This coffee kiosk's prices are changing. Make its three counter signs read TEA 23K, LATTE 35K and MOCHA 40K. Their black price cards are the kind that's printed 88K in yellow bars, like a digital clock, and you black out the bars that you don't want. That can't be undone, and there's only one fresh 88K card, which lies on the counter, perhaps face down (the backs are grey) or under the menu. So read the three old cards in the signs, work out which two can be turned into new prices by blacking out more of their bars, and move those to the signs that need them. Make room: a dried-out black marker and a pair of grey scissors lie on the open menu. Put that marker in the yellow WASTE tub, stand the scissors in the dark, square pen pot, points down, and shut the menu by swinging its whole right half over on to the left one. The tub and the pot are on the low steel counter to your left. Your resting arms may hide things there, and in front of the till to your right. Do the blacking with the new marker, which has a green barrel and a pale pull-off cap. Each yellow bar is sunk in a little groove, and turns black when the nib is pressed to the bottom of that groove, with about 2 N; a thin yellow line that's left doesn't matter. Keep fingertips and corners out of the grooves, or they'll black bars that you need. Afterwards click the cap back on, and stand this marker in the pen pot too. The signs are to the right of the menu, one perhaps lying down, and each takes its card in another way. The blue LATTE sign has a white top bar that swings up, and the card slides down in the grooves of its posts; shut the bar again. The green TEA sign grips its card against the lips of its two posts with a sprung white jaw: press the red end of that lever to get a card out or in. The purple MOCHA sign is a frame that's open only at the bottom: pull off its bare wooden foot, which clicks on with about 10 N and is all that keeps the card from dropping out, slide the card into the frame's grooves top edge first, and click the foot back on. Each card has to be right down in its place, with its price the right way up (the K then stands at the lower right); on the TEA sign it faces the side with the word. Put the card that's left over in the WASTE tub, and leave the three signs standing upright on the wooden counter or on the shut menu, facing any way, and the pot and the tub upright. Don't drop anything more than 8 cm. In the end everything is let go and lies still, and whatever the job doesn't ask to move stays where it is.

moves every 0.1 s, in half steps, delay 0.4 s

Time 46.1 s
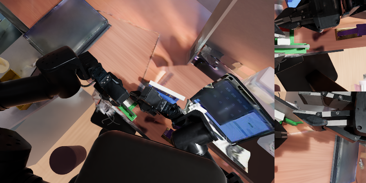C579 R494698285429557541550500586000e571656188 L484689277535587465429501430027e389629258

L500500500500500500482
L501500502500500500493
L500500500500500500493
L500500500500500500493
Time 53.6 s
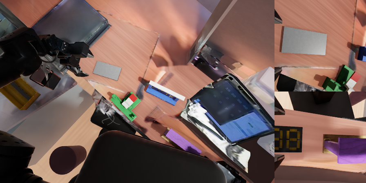C579 R572703210478596515558501581071e598599137 L448703317549587491480501402077e380619255

hold
L511514503500508500500
L522524506500514500500
L531532508500512500500
L531536508500510500500
L528536503500506500500
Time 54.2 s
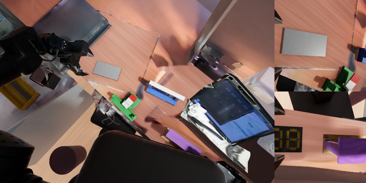C579 R572703210478596515558501581071e598599137 L448703317549587490479500402077e381620256

L522534498
L512520499500500500460
L504506499500500500460
L499500502500500500460
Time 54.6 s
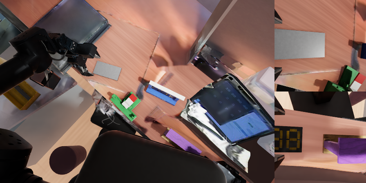C579 R572703210478596515558501581071e598599137 L454710318548587486471500404077e387627258

L498502501500500500460
L498500501500500500460
L500500500500500500460
hold
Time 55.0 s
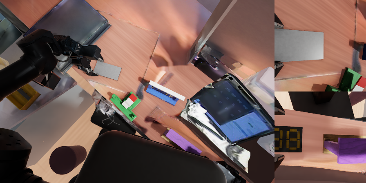C579 R572703210478596515558501581071e598599137 L456713318548587486471500404062e389630259

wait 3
R496512507
R494526516499502498500
R493536521
R489540522502502499500
R490540517
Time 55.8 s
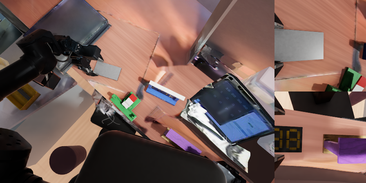C579 R571703211478596515559501581071e599600138 L456713318548587485471500404062e389630259

R491538513
R498522509500500500460
R502506506500500500460
R500500500500500500460
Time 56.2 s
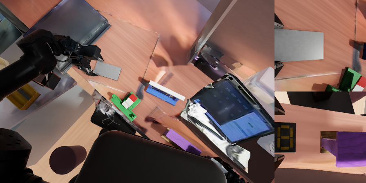C579 R570710213479597515560500580071e601606142 L456713318548587485471500404062e389630259

R500500500500500500460
R502498501502500499467
R500500500500500500481
R503504497
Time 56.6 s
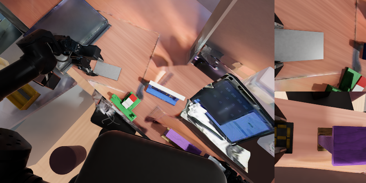C579 R569712215479596516560499580040e601608143 L456713318548587485471500404062e389630259

R502502499500500500540
R502498499500500500540
R502500499500500500540
R499500498500500500540
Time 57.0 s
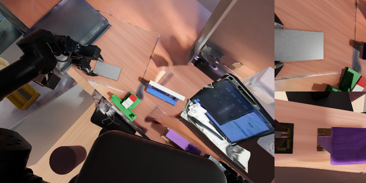C579 R569711215479596517560499580000e601608143 L456713318548587485471500404062e389630259

R499500498500500500532
R499500498500500500520
R500500500500500500507
hold
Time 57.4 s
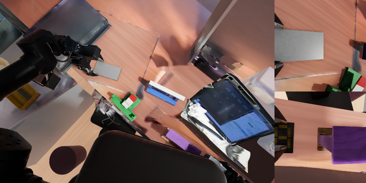C579 R570711215479596517560499580046e601608143 L456713318548587485471500404062e389630259

hold
hold
hold
R507482488
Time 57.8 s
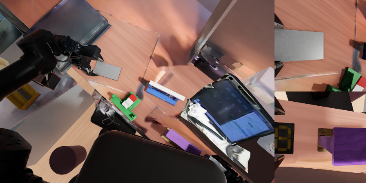C579 R569711215479596517560499580071e601607143 L456713318548587485471500404062e389630259

R511464474498500499500
R513462463
R511466464
R508480475
R502494485
R499500496
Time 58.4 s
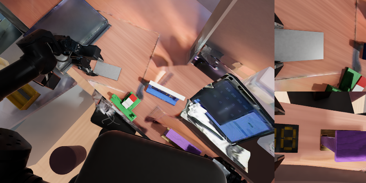C579 R571706213480596517560499580071e600603140 L456713318548587485471500404062e389630259

hold
hold
hold
R495512514498502501500
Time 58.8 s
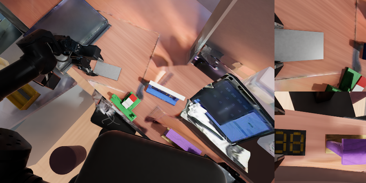C579 R572703209480597516560499580071e598598137 L456713318548587485471500404062e389630259

R493524527498504501500
R492534538
R490540538502502499500
R492540529
R491538521
R496524509500500500460
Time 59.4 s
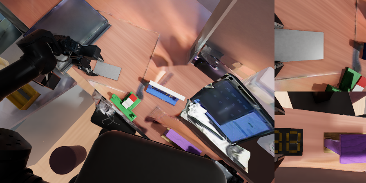C579 R571706212480597515561501579071e600603140 L456713318548587485471500404062e389630259

R502508506500500500460
R502502501500500500460
R502502499500502500460
R502502499500502500460
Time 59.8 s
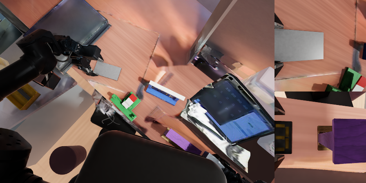C579 R569714216480597515562500578067e601610145 L456713318548587485471500404062e389630259

hold
hold
hold
hold
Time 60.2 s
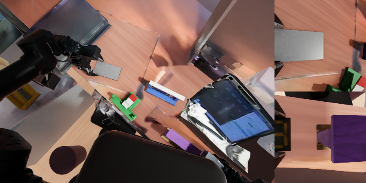C579 R569714216480597516562500578062e601611145 L456713318548587485471500404062e389629259

R496482493 L498480499500498500490
R492462488 L496458499500494500490
R476426496491486505490 L482444497504472499490
R471402506479472508490 L471446493506450498490
R474408526483468505490 L460460482502442499490
R482426534487472504490 L461466480502440499490
R484434531487474504490 L458470476502438501490
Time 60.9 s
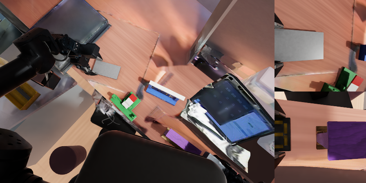C579 R568709215479597514562502579062e602609146 L455708318549586489477500403062e386626257

R487434535488474503490 L456470475502440499490
R487434537488474503490 L449472473500440500490e482510414
R490434540490476503490 L441474473498436501490e501546392
R489432542490476503490 L438470470497434497490
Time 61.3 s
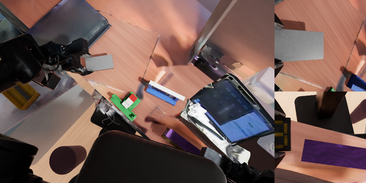C579 R563693216473596494545518587062e613605159 L448699317550586514522504402062e376617248

R486432541489474505490 L430468474497436497490
R479434543489474505490 L424468473495436497490
R480438549492476502490 L420470472495436497490
R477440546493474504490 L426472479497444497490
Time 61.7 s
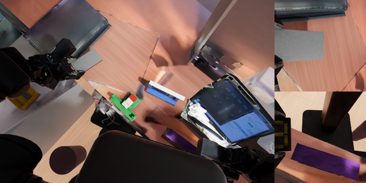C579 R559681220472593477529531590062e618607174 L437694313538586535563504422062e374619232

R479442543491474505490 L435474483497452497490
R474448549492476502490e503470617 L436476485495454497490
R474452557496476499490 L434478485497452497490e539534489
R475452561497474497490 L418484481497444497490e522514483
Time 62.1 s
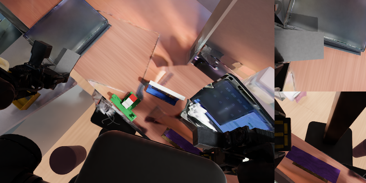C579 R556668225474589461512543590062e619612189 L421690306520588543591500458062e382631214

R474454555496474499490 L396494469492436500490
R456456581497466497490 L395510465494432500490
R440458604498460494490 L402520469498432499490e509488450
R429476619506460492490 L407546465501434502490e519488441
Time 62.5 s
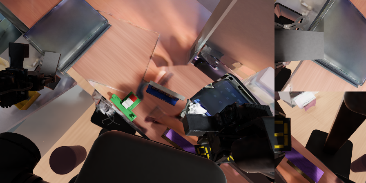C579 R550658232480584449496551586062e617609211 L408686301506589545600497491062e393641209

R430492621510464491490 L407570457500436508490
R428512615512468490490 L426584464506440507490
R428520613516472489490 L438586478510446506490e556520476
R428534607517478493490e399468571 L461566486507462502490e524506483
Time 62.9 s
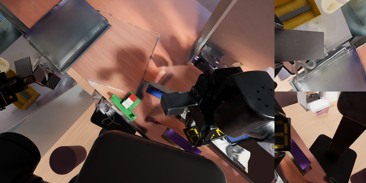C579 R540651248494582443476554581062e608600236 L387688295485590540592498539062e399643202

R429542605517480495490e402472558 L477546486502478501490
R440554604518486499490 L490520494501490502490
R438568598520492505490 L500506500
R444588582518502512490 L501498504e470478490
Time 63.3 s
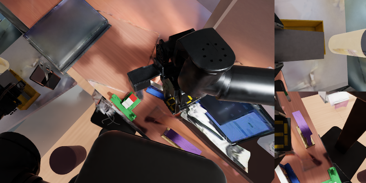C579 R526654272510587451462548579062e589594256 L370704289464587534569500573062e409646195

R447598573517506516490e450548506 Le463472485
R458612559517512522490e469564494 L498502494
R464616551518516526490
R468622540516520529490
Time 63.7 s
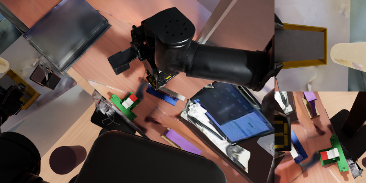C579 R513666294512593466455535582062e573595263 L369708288461587532563500578062e410646195

R467622538516522529490 Le466474491
R474602526511516524490 Le462470490
R481582516507512517490 L498504494
R486558508505506509490e478546479
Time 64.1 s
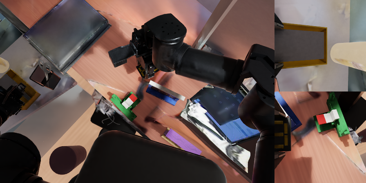C579 R505688308493598481459515590062e567607262 L368708288461587531563500577062e406643193

R489546499501502504490e477536484
R488540493 Le474478495
R495538495 Le472476495
R497522497 L499502496
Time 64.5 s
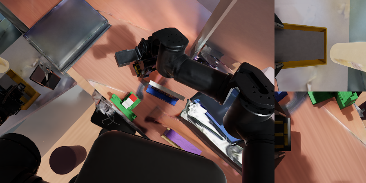C579 R502706315478597492467500594062e563619258 L368708288461586531563501577062e402640192

R497510497
R496502499
R496500499
R495500497
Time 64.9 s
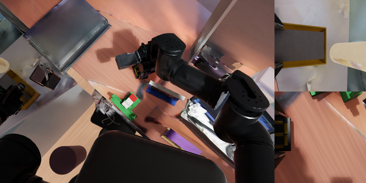C579 R501713315476597492468500595062e560624256 L368708288461586532563500577062e400638192

R495500497
hold
hold
hold
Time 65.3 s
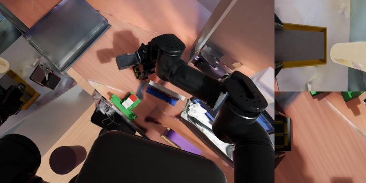C579 R501714315476597492468500595062e559624256 L368708288461587531563500577062e399638192

R500500500500500500515 L500516500
R500500500500500500515 L502532499
R500500500500500500513 L504546499
L504552501
